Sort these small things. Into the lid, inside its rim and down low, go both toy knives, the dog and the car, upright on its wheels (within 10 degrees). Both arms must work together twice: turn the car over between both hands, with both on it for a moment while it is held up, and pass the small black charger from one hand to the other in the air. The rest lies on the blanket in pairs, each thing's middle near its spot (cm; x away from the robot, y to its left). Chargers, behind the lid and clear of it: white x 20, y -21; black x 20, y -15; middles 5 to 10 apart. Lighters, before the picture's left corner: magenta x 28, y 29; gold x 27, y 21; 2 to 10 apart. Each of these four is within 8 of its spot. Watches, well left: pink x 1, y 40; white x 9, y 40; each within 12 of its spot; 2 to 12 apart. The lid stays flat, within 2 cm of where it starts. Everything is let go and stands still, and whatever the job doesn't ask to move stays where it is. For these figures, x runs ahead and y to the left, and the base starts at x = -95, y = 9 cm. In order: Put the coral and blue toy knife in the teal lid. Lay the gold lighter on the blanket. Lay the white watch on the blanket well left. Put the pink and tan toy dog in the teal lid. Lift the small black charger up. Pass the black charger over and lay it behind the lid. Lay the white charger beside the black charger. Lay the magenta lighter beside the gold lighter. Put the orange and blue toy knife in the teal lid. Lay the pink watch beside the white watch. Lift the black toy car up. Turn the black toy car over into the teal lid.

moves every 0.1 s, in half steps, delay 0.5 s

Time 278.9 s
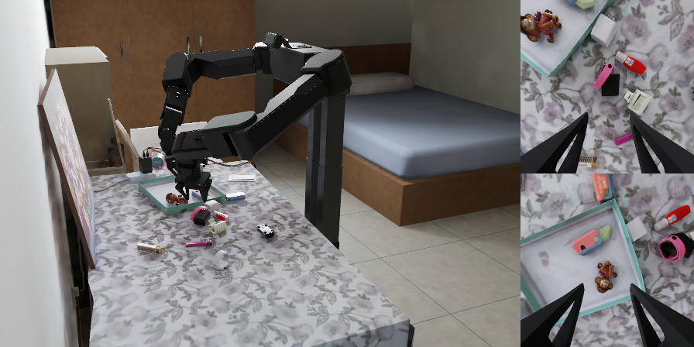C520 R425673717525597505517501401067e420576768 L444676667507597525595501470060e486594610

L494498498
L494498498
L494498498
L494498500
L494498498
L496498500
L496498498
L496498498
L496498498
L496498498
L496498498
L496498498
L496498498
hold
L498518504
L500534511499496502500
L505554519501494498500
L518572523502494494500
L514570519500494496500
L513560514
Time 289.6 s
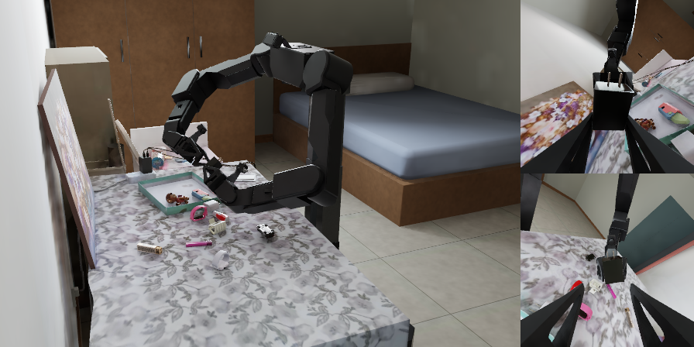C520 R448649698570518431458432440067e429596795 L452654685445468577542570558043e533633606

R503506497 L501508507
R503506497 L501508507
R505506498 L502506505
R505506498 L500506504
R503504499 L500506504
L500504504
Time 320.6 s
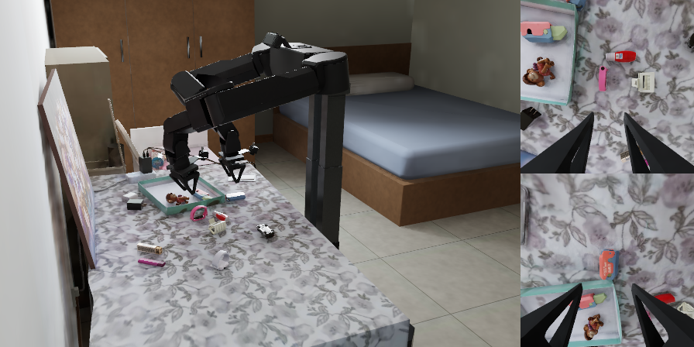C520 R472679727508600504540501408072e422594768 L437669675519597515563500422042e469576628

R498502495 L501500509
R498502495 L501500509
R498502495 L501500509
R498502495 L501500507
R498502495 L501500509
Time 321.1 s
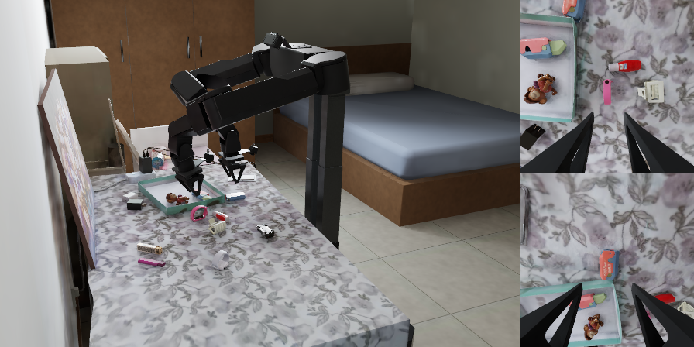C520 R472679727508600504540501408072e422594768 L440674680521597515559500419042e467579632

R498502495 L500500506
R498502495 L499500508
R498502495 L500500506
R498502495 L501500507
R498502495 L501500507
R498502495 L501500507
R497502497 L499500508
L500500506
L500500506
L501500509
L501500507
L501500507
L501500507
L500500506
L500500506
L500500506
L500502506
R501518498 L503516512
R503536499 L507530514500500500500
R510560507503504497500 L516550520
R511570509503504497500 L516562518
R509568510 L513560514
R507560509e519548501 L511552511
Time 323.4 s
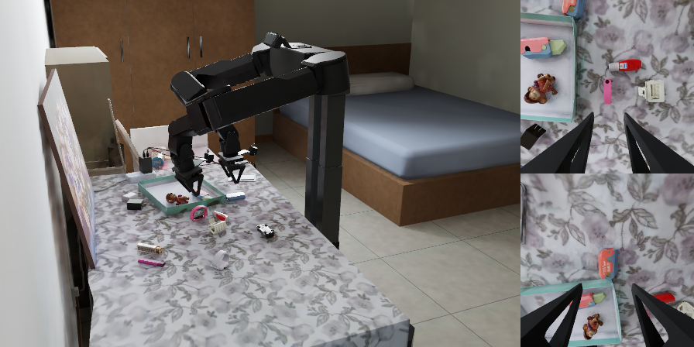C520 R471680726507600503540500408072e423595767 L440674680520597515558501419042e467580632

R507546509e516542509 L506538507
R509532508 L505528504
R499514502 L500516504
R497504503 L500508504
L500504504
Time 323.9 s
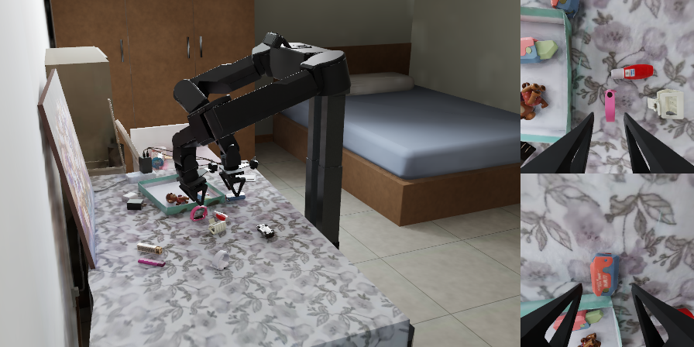C520 R472693726506600502539499408072e425603766 L443685684520597516558501418043e467588635

L501504503
L500504504
L500504504
L501504503
L500504504
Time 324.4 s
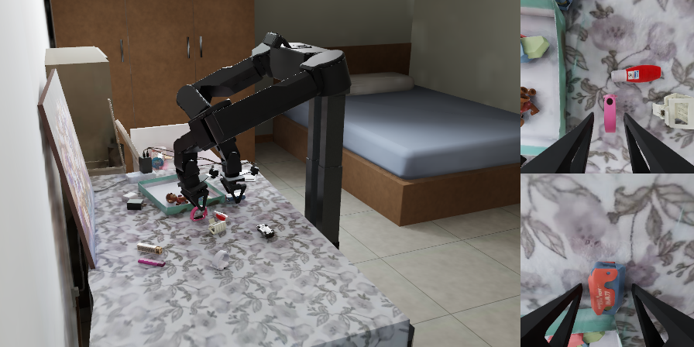C520 R472699727507600504538501408072e427608766 L444689684520597515558501419043e467591636

L500504504
L500504504
L500504504
L500504504
L501504503
L501504503
L501504503
L501504503
L501504503
L501504503
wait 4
R500500500500500500460 L500500500500500500460
R501500498500500500460 L502500501500500500460
R500500500500500500460 L500500500500500500471
R500502500500500500460 L502500501502500501486
R500502500500500500460 L500500500500500500486
R500500500500500500460 L502500501501500498486
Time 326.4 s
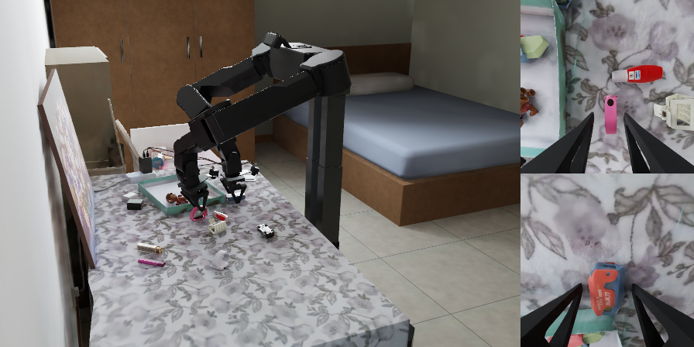C520 R472699727507600504538501408065e427608766 L444690684520597515558500419036e467591637

hold
hold
hold
hold
R500478500 L500478500
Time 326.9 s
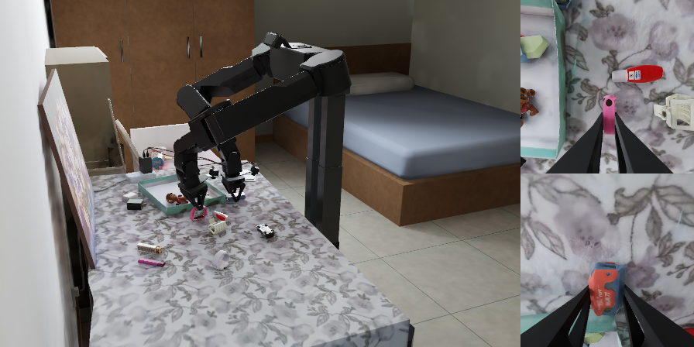C520 R473699727507600504538501408042e427608766 L444690684520597515558500419015e467591637

R498456499 L500454500
R490418498497502501490 L504416491502498501490
R472394504 L501384483505498504490
R427410519493518506490 L516402435501488507490
R404438538493532506490 L540434404500480506490
R386470560500544506490 L564470390502470501490
R386484560500546506490e512430601 L566484391502464501490e593490383
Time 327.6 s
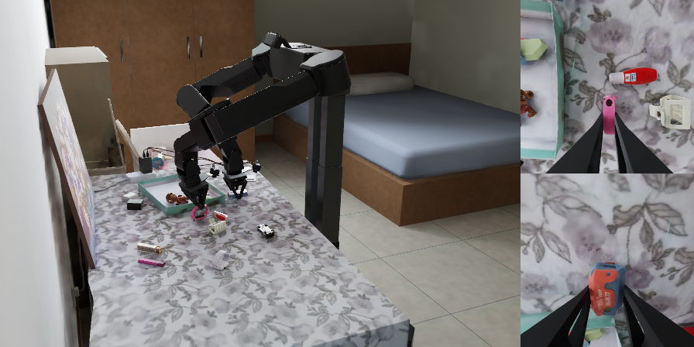C520 R475694728510599506538502408042e427606769 L445687685522596514558498419015e468590634

R382492554499546508490 L564492399504462500490e598488396
R370496562502548510490 L566494391500464500490
R374502568504550506490 L566492389502462501490
R371506565503550508490 L569494392504462500490
R376530556502544510490 L570494397504460500490
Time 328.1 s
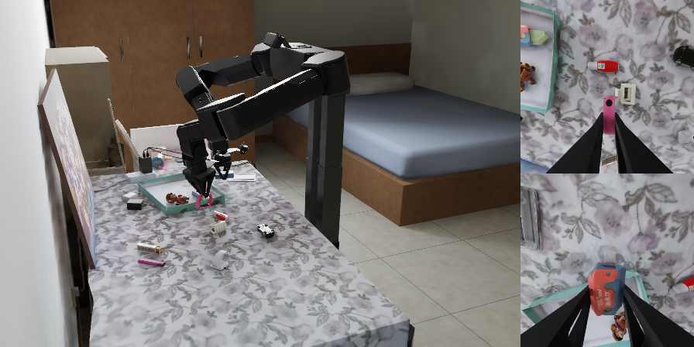C520 R460680737512599502517501401042e425591787 L452671666516597516572500431015e481582613

R386552554501538507490 L566492395504460500490
R424570542504524506490 L566496395504462500490
R462582534506512502490 L562502394504462502490
R490568518 L556530402503470499490
R493548501 L552554407501476498490
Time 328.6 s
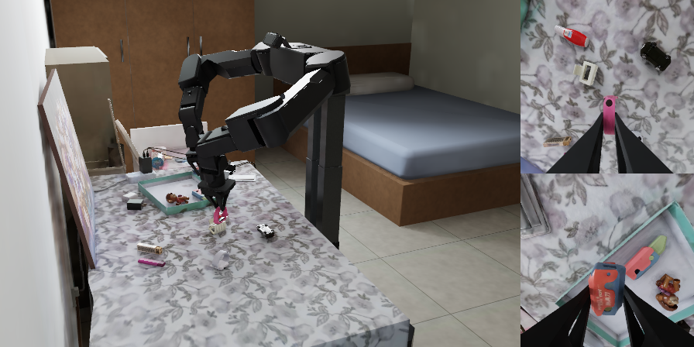C520 R436682750511599499479501402042e430583803 L467672639509598520591500458015e505580592

R488520497501500503520 L535572437499484497490
R491508501501500503520 L527578462499490497490
R493504501501500503518 L514560482
R495504502 L506542492
R495504502 L492516499499500502520
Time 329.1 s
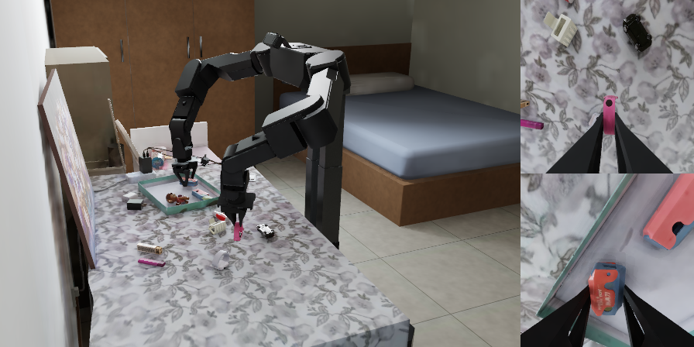C520 R424696757509600497465501406042e430588803 L480675615502597526599502484015e528578582

R495502502 L496504498498500499520
R495502502 L498500499500500500517
R495502502
R495502502
R495502502
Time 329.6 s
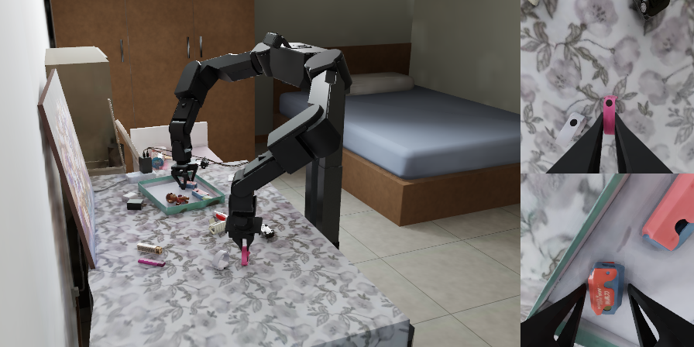C520 R424698756509600497465500406060e430589801 L485690609501597526600501490015e529584583

R495502502
R495482502
R497464501
R495428496
R493396491
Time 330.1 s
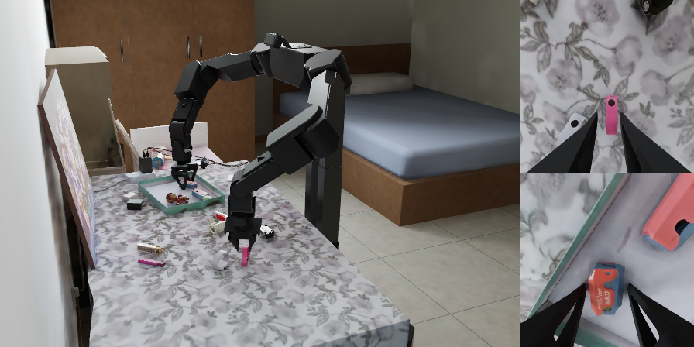C520 R424698757509600497465500406060e430589801 L484690609501597526600501490032e528585583

R487388490494500504500 L501480498
R492398488494500504500 L501460498
R498422488495498502500 L504428517499494502531
R498438488495498502500 L507402534500490504531
R499464493 L519414562501480507518
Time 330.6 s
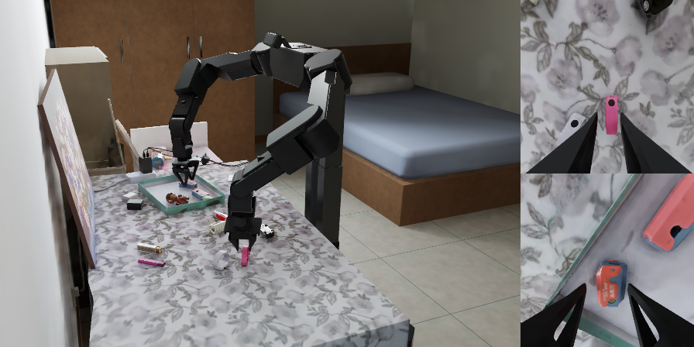C520 R425691758510599500465504406060e430586803 L484690609501597526600501490032e529584583

R497478492 L532438583501466507500
R497486497 L547464594503464503500
R497486497 L565482603507462499500
R497486497 L566490606507464499500
R497486497 L565490608507466499500
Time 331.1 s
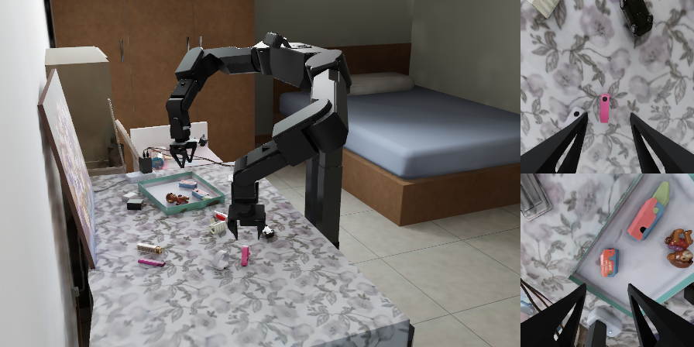C520 R424674757510600500465503406060e432576809 L487679612502597524600499499061e534580581

R497488497 L561502602507474499500
R497492497 L555512597510484498500
R499496497 L535522567508494497500
L515528546507504499500
L501516524
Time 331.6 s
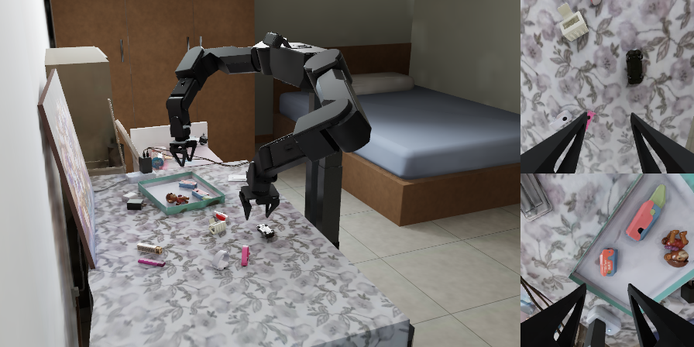C520 R424673757509600499465502406060e432575809 L494673631488597520593504537062e546581580

L504506510
hold
hold
hold
hold
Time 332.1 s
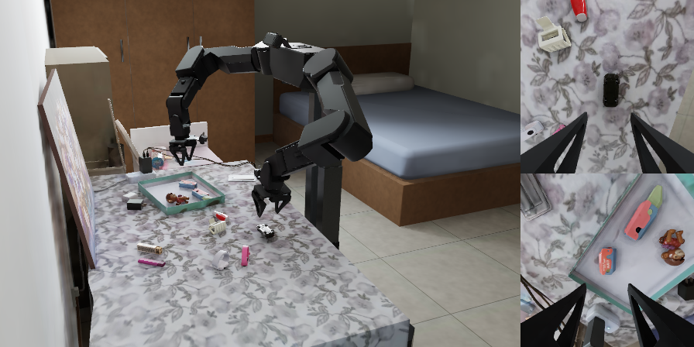C520 R423672757509600498465501406060e432575810 L502678646486596522588502548062e546588581

L498518506
L493534510500502500500
L490556518500508500500
L488564519500508500500
L491564516
L495558513
L497542507
L498532506
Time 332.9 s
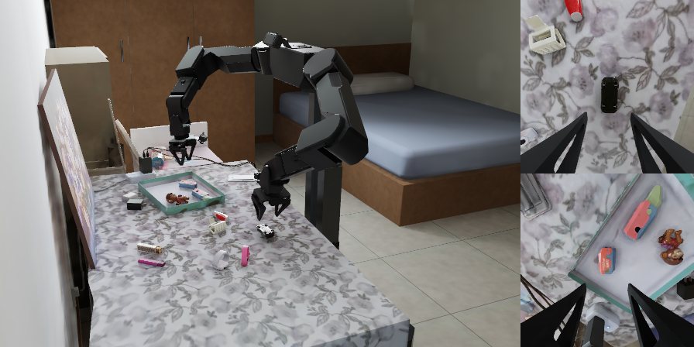C520 R423672757508600498465501406060e432574810 L502682648486596523589502546062e543592582

L495514502
L499506502
hold
hold
L499500502500500500460
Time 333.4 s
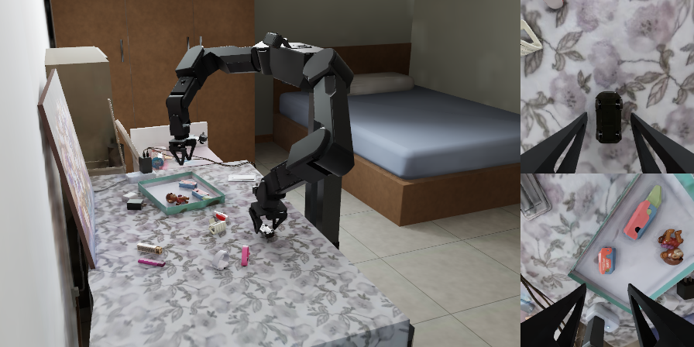C520 R423672757508600498465501406060e432574810 L500695651487596523590501544062e536601586

L499500502500500500460
L499500502500500500460
L499500502500500500466
L498500504500500500466
L500500504500500500466
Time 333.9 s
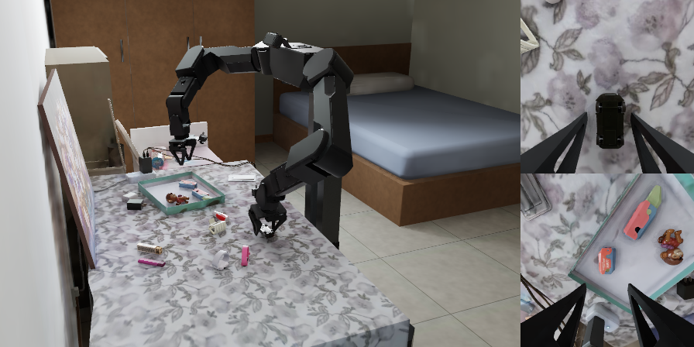C520 R423672757508600498465501406060e432574810 L500697651487596523590501544055e535602586

L500500504
L500500504
L500500504
L500500504
L500500504
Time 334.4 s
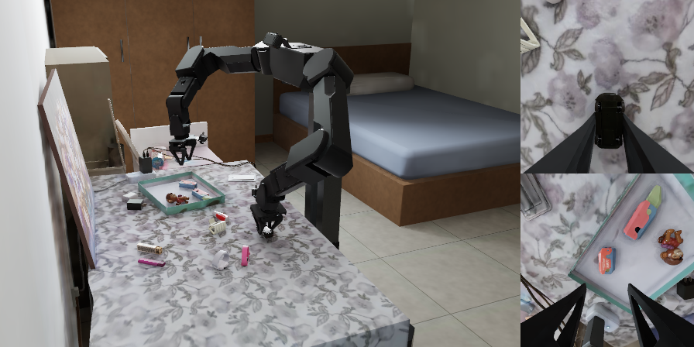C520 R423672757508600498465501406060e432574810 L500697651487596523589502545034e535602586

L500500504
L500500504
L500500504
R506498492492500499539 L500478504
R511496483484502496539 L500454504
R520494474473504493525 L491414507506500502490
R528494464465504490506 L482380507509498504490
R535496465463504489500 L460382511523490512490
R543502464462502486500 L454398526539484515490
R543500464461502485500 L458428523541482511490
R541498465461504485500 L450442520541480511490
R541500465461504484500 L447456523542480509490
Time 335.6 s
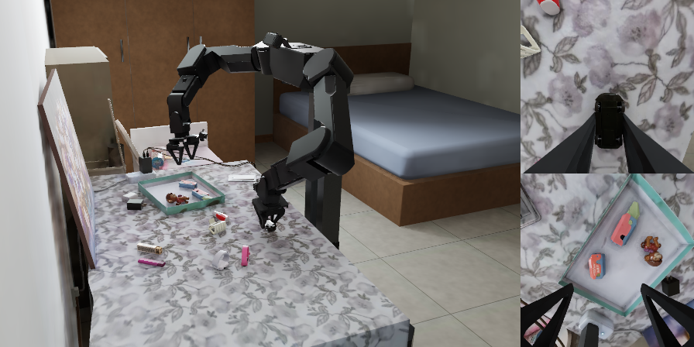C520 R424670752511598485463490408099e434574812 L502692653491597523590498544034e536600585

R543502464462504482500 L444468515539482506490
R542502463462504482500 L444478520540482502490
R539502464461504484500 L443482528542484503490
R534504467462504482500 L448484536546488500490
R534508467464504483500 L447486532544488499490
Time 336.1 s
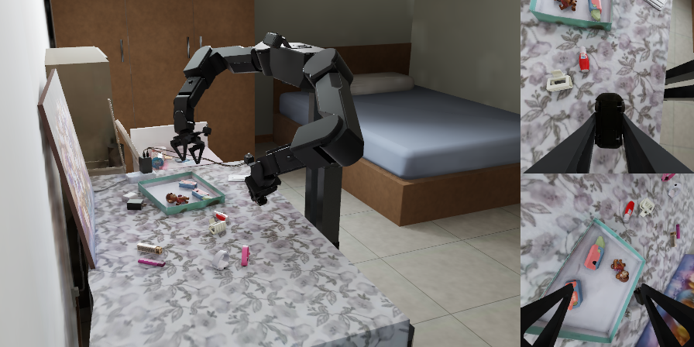C520 R432665739519581445457457421099e440577820 L493669663479580556584485553034e541592582

R526512463464506483500 L443486528544488499490
R531512457463502480500 L444484530546490498490
R534512451462500482500 L444486530545492497490
R532512451461502484500e503580468 L444488530545492495490
R532514451462502482500e506586466 L441488531545494495490e460560537
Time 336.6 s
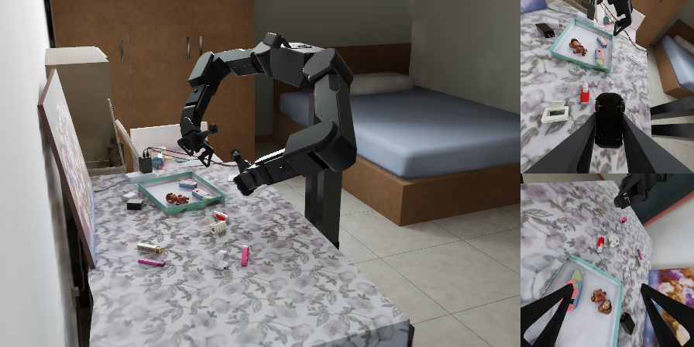C520 R441660727527550418448436444099e442584821 L481662671470552580577464553034e537596584

R532512446463502480500 L441488531545496495490
R531512437471500486500 L443488526541496496490
R531512433479500489500 L450492520534496497490
R527512442488500493500 L459494511525496498490
R522514453 L468496508519498497490
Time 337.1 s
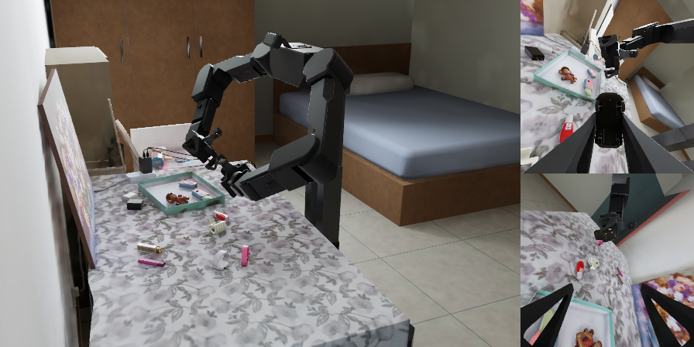C520 R448657716530512405438427471099e442597817 L470657682467514593573441535034e527607590

R510516476 L480496500511498500490
R509514489 L488498497
R507514494 L493498495
R507514494 L493494495
R507514494 L493494495
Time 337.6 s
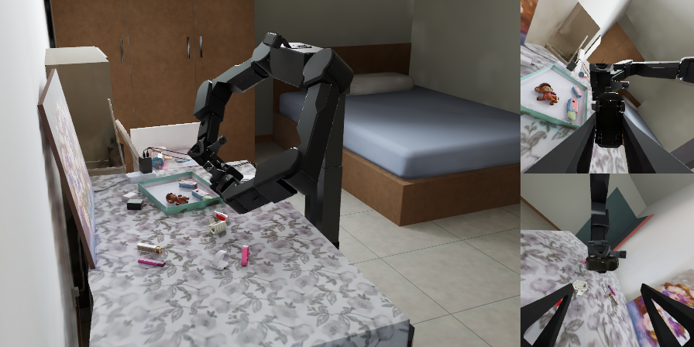C520 R454654702530488405431428487099e442611808 L460654689467485593570430514034e518619600

R507514494 L495494496
R506514496 L495494496
R503512497 L493492495
R500508500 L493494497
R500504500 L494494498
L494494498
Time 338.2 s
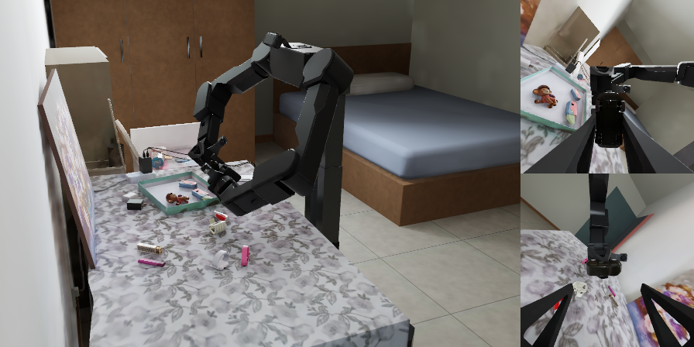C520 R455655700530488405431429487099e441612806 L459654689467483593570430512034e516620601

L495492496
L493492497
L494492498
L494492498
L494492498
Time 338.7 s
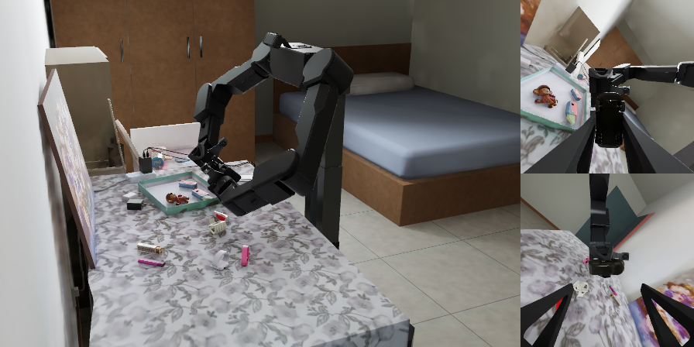C520 R455656700529489405431429487099e442613806 L459654689466483593570430512034e516620601

L494492498
L495492496
L496494498
L496496498
L498496499
L498496499
L496496498
L498496499
L498496499
R504498486 L498496499
R509496473 L498496499
R514488456 L496496498
R517484451
R517480451
R515480454
R509480465
R505478474
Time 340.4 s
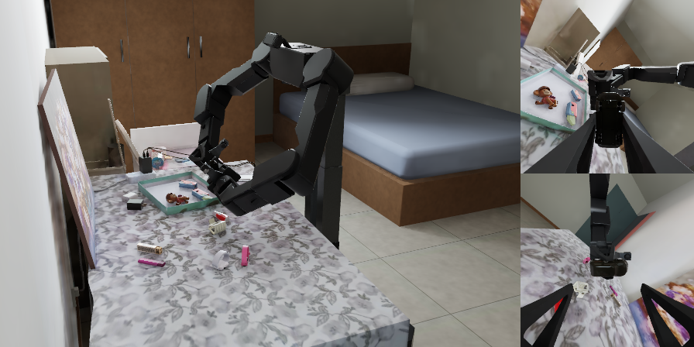C520 R456657697529489405431429487099e441615803 L458654689466482592570430512034e516620601

R497480486
R495480491
R493482495
R493480495
R493482495
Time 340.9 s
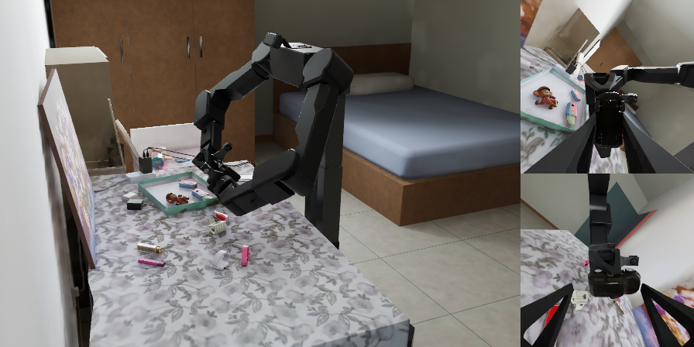C520 R460657687528490405430430487099e441619797 L458654689466482592570430512034e516620601

R493482495
R493482495
R493480495
R493480495
R497484497
R501488498
R501488498
R501488498
R501492498
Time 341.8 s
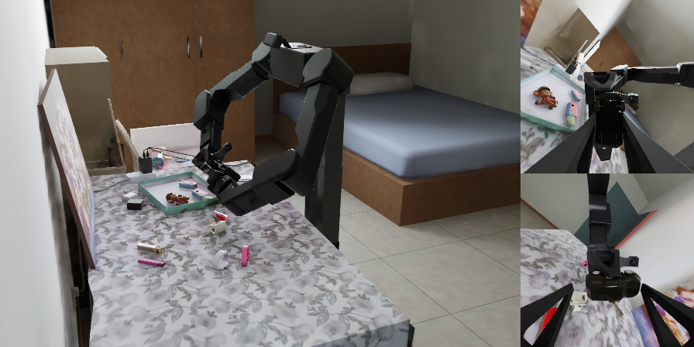C520 R460656686529490405430430487099e440619796 L458654689466482592570430512034e516620601

hold
hold
R500500500500500500460
R500500500500500500460
R500500500500500500460
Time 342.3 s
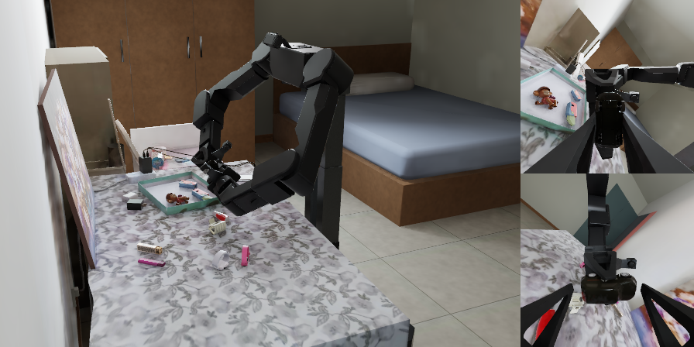C520 R459655686529489405431429487099e440618796 L458654689466482592570430512034e516620601

R502500501501500498460
R502500501501500498460
R502502501500500500460
hold
hold
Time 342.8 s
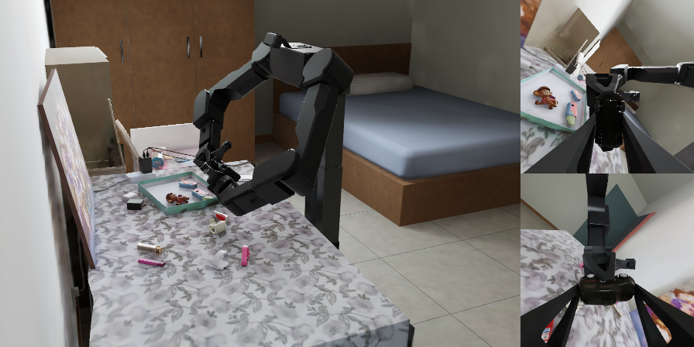C520 R459654686529488405431429488076e440618796 L458654689466482592570430512034e516620601

hold
hold
L500500500500500500530
L502500501500500500530
L502500501500500500527
L502500501500500500507
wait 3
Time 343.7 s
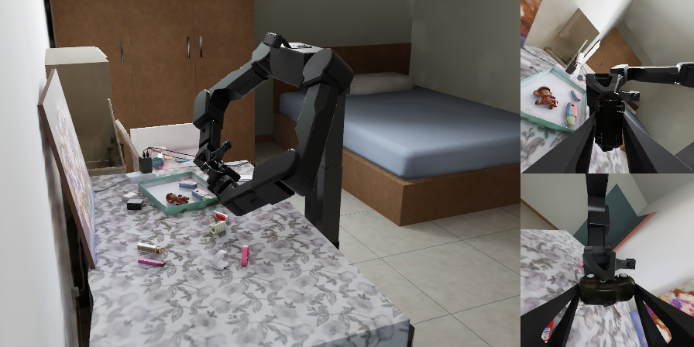C520 R459654686529489405431429487076e440618796 L458654689466482592570430512036e516620601

R493502521 L510502481
R485506539 L517506459
R462518564510502496490 L523514430498498499537
R437530586520504493490 L529526401493496497537
R426532582533506490490 L527524401492494494524
R423530565542506487490 L526516413493494495505
R429522550542508487490 L518510436
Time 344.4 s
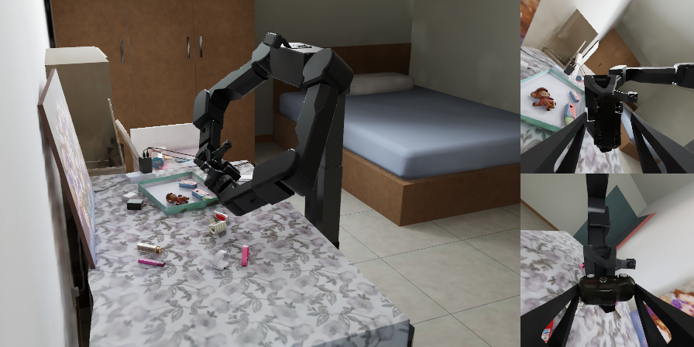C520 R460654686530487405431429487076e440617797 L459652689467480592571430510062e517620601

R435522546543510486490 L514510447
R441522547543510486490 L508508466
R440516544542512487490 L503508477
R437516545542516487490 L503506484
R436518549542518487490 L502506486
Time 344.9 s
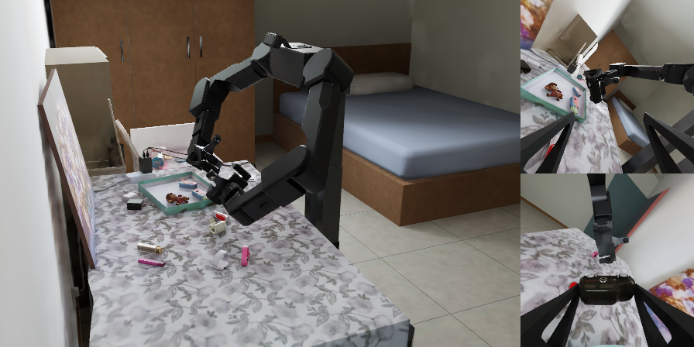C520 R450659701530505405423443472076e439606807 L465653672467480592571430510098e523616596

R435520551541520489490 L502506486
R431522549543522490490 L504506486
R431520549541524489490 L504506486
R431518549540526493490e503480512 L503506488
R432520554540528493490e505482513 L502504490
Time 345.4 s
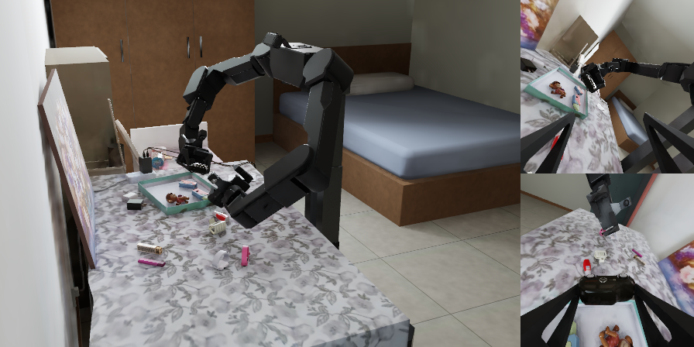C520 R441664710527536411413470461076e436595810 L466653668467481592570430511098e525614594

R431516551536530491490 L502504490
R431516549539530495490 L502504490
R430514548538532497490 L502504490
R438516548536532498490 L502506490
R440518550536534498490 L501504494
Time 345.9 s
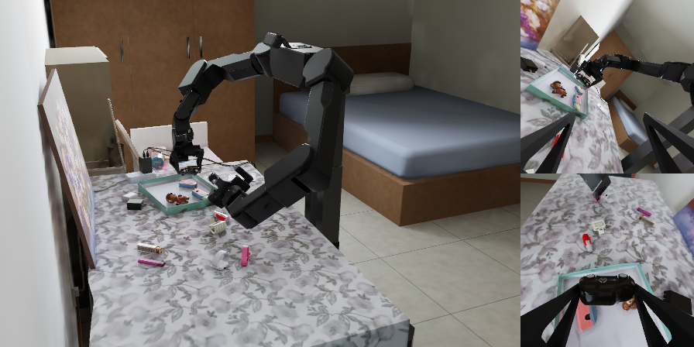C520 R431669719521565427405495469076e435589811 L467654668466481592570429511098e525614594

R443518547535534500490 L500502496
R442520545536534502490 L501502498
R445526542534536501490
R446532536532534503490
R449554533526530505490
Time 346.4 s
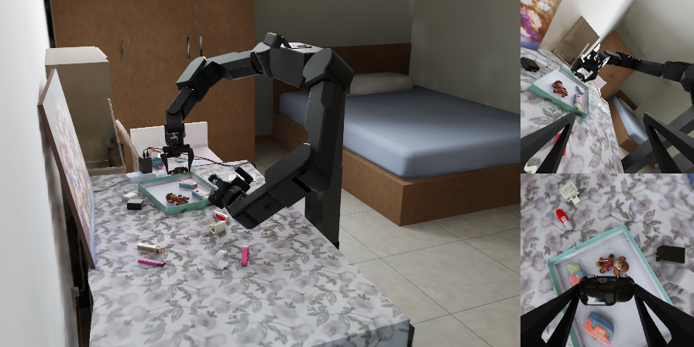C520 R420673728510585448401508494076e434586811 L467654667466482592570429512098e526614594

R449574537524526506490e492544468
R465588535517518501490e495552470
R485594526508510497490
R487566516504506500490
R487546514504504502490
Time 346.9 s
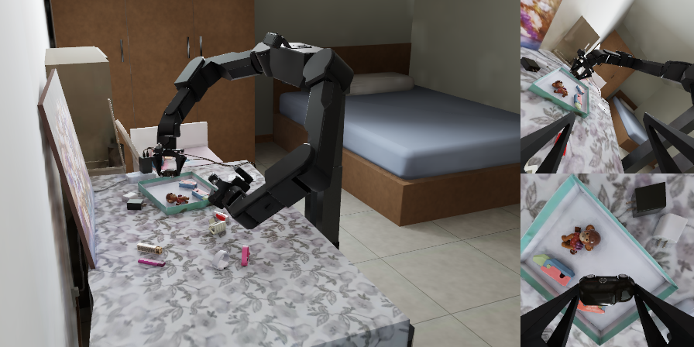C520 R408680739497597474403504525076e433587808 L467654667466482592570429512098e526614594

R494528515502502501520
R495520517504504500520
R496512514504504500518
R497512512
R498512510
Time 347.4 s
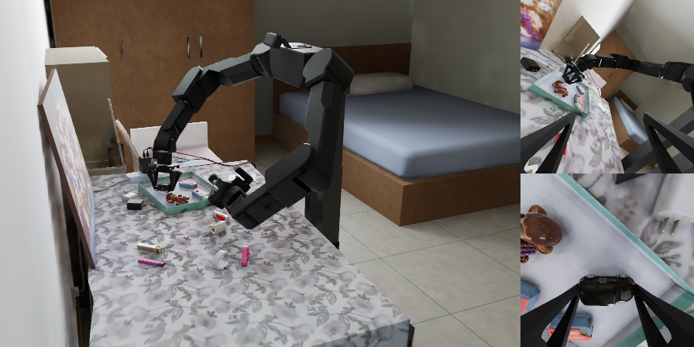C520 R403695742494598483406500534076e431595801 L467654666466482592570429512098e526614594

R498512510
R498512510
R498494510
R501476509
R499440506
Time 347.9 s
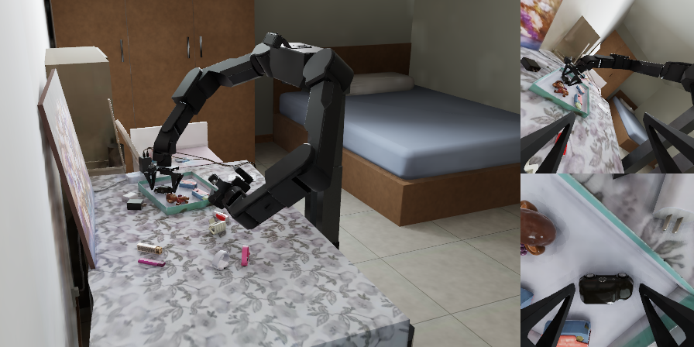C520 R402697742494598483406500534094e431596801 L467654666465482592570429512098e526614594

R501412503
R488386508496500505506
R490380504494500504506
R498394499495500502500e522458551
R498406499495500502500e521468544
R501430498495500502500
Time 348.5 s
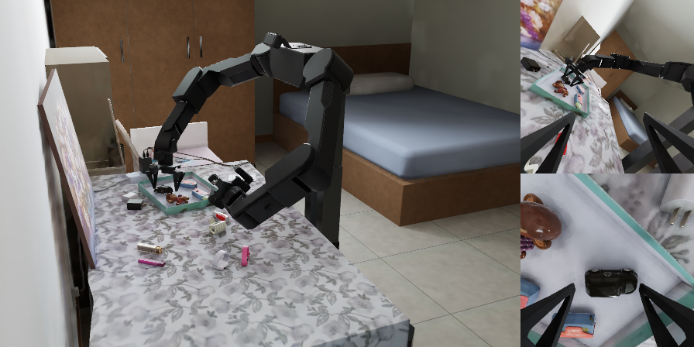C520 R404693744496599486406501534094e432594802 L467654666465482592570429512098e526614594

R501446503
R497464501
R493474501
R494482504
R494482504
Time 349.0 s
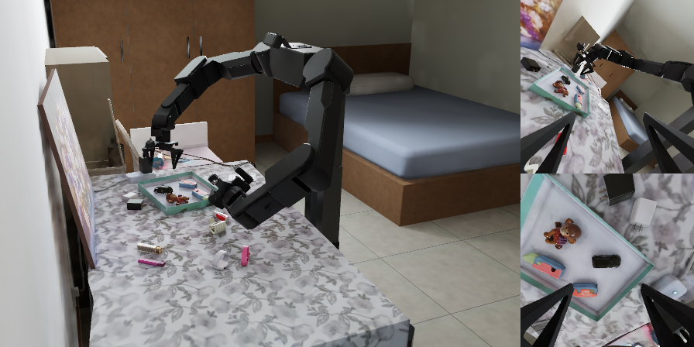C520 R403672745495599486406500535099e435585812 L467654666465482592570429512098e526614594

R494482504
R494482504
R494482504
R495486502
R499494502
R500498500
hold
